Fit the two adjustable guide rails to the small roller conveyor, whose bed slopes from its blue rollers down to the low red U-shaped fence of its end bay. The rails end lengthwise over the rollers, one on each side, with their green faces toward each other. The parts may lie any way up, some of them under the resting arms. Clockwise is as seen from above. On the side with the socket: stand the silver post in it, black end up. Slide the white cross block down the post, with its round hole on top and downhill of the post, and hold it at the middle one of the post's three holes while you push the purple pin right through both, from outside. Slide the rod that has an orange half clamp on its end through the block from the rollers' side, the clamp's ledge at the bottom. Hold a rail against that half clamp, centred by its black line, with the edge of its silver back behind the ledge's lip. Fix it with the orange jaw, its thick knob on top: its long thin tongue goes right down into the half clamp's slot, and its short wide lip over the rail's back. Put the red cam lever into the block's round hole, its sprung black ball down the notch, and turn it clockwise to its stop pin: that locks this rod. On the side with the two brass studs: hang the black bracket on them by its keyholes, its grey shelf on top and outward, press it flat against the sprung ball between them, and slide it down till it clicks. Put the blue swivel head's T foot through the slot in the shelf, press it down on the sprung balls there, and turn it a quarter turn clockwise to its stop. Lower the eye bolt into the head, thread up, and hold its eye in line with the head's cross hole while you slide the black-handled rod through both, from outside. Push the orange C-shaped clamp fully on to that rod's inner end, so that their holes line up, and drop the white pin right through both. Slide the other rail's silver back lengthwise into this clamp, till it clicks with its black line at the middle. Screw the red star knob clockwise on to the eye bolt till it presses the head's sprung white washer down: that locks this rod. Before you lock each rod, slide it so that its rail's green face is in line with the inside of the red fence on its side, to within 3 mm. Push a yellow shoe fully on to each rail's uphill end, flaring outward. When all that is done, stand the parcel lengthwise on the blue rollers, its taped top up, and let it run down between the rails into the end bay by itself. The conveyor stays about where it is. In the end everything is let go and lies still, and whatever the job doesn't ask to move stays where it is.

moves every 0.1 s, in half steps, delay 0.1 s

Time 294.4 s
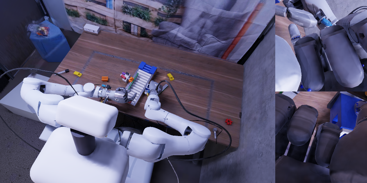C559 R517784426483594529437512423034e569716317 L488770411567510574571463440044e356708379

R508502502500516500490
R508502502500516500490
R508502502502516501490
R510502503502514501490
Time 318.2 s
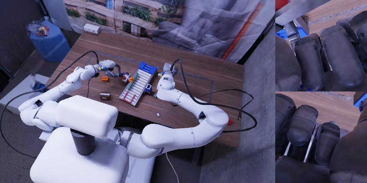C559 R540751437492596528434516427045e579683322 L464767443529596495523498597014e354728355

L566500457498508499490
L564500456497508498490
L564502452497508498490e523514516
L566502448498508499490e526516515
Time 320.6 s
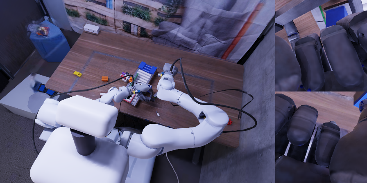C559 R540751437492596528434516427045e579683322 L520782402527595485542503591014e388747359

L543514469501506498490
L544514475501504498490
L556520474504504498490
L566528464502508497490
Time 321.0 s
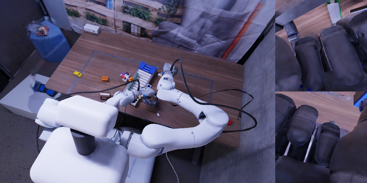C559 R540751437492596528434516427045e579683322 L528787397527595485544502590014e395748358

L545516473501506498490
L549512487501504498490
L563516495503504499490
L575522490503506499490
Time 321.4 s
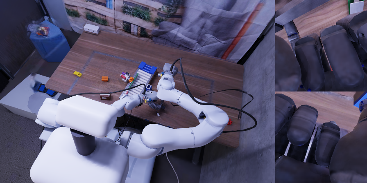C559 R540751437492596528434516427045e579683322 L538792393527595484547501588014e403749357

L571512513
L560502532
L549496544
L541492537
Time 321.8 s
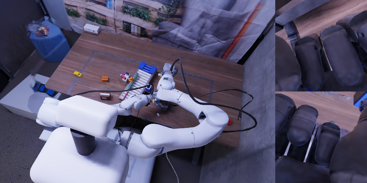C559 R540751437492596528434516427045e579683322 L550796396526595484549501587014e414748360

L525492521
L516502512
L512514507
L509518505
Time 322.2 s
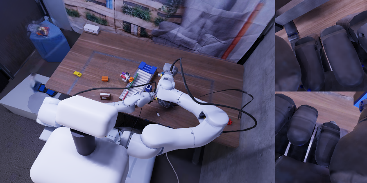C559 R540751437492596528434516427045e579683322 L554797400526595485549501587014e419746362

L509512505
L510508503
L510506506
L509506505
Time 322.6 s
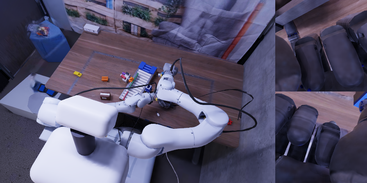C559 R540751437492596528434516427045e579683322 L554800401526595485549501587014e421745362

L509506505
L508502502
L507496499
L507492499
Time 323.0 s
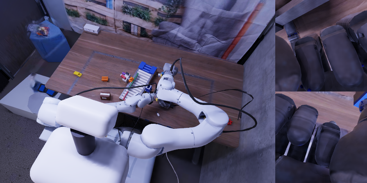C559 R540751437492596528434516427045e579683322 L555803402526595485549501587014e422745362

L507492499
L507494499
L505494499
L505494499
L505492499
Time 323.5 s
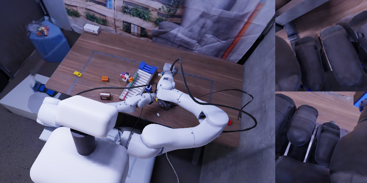C559 R540751437492596528434516427045e579683322 L555802402526595485549501587014e422745362

L505492499
L505494499
L504494500
L504494500
L505494499
L505494499
L505496499
L504500500503502499490
L503504499
L501504498503502499490
hold
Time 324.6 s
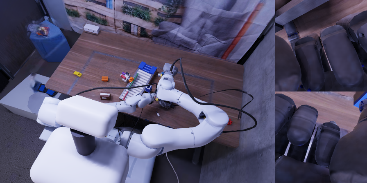C559 R540751437492596528434516427045e579683322 L556803402527595485549500587014e422745362

hold
L500502500502502501516
L500502500502502501516
L499500502500500500511
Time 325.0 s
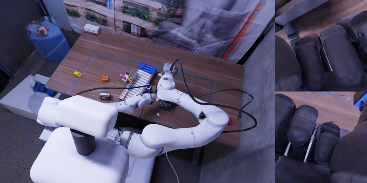C559 R540751437492596528434516427045e579683322 L556803402527595486550499586018e422745362

hold
hold
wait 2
L497498501
L497494501
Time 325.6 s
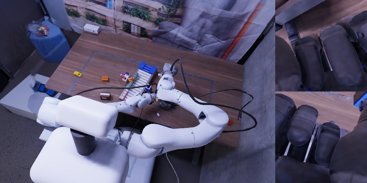C559 R540751437492596528434516427045e579683322 L556802402527595486550499586024e422745362

L496486502
L494482503
L493474505
L490472506
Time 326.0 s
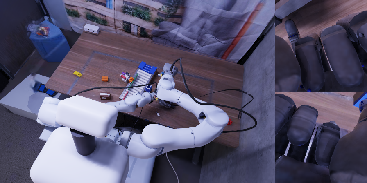C559 R540751437492596528434516427045e579683322 L555799402527595486550499586024e421745363

L493482505
L496494502
hold
hold
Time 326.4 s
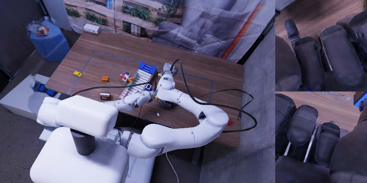C559 R540751437492596528434516427045e578684322 L554796403527595486550499586024e420745363

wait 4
R482492511504498505500
R463484520508494509500
R445474531511492513500
R442472534512494516500
R452476528511494513500
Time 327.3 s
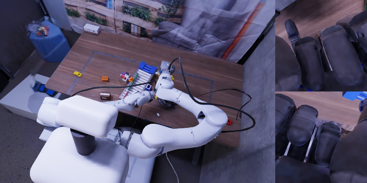C559 R533748441485593533435515425045e578685323 L554796403527595486550499586024e420745363

R454474532512496516500
R451470537515498522500
R457470535514498520500
R487474527515504522500
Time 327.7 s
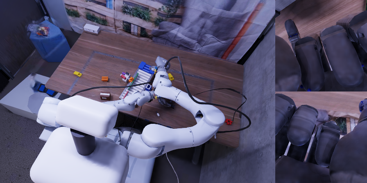C559 R523742447472587540435514425045e577689325 L554796403527595486550499586024e420745363

R506472526518510529500
R542482510515518527500
R567494492509520521500
R563498487505518515500
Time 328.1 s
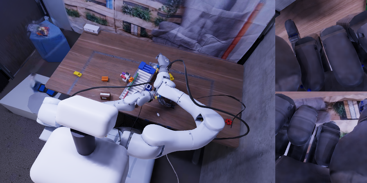C559 R526738451462577551428510432045e578693321 L554796403527595486550499586024e420745363

R558502480503516511500
R559504474502514508500
R568506470501516507500
R564506468499516506500
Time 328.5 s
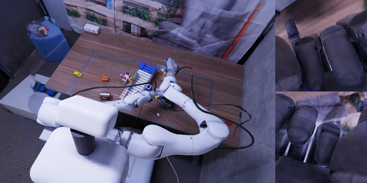C559 R539738446462573557420505441045e580692312 L554796403527595486550499586024e420745363

R564506468498514503500
R564506468498514503500
R565510463498514503500
R561512461499514502500
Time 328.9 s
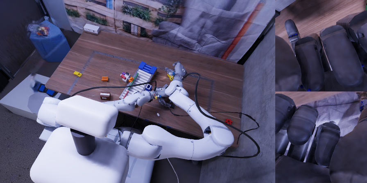C559 R552740439466573560414501450045e581689304 L554796403527595486550499586024e420745363

R561512461496514502500
R558516459496514502500
R558516459497514501500e499490461
R541516468497510501500
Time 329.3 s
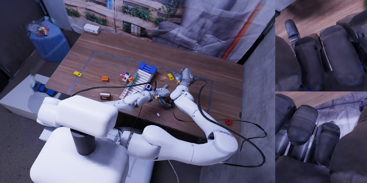C559 R563743433471573561409499458045e582686297 L554796403527595486550499586024e420745363

R528512475497506501500
R524508479497504501500
R525510477497506501500
R526512475497506501500
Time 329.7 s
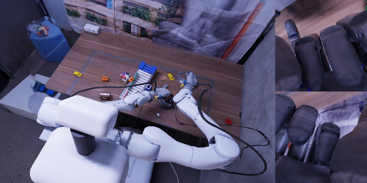C559 R570746426474575561407498463045e581686291 L554796403527595486550499586024e420745363

R529518470497506501500
R530518471497508501500
R533522466496508500500
R538524462496508500500
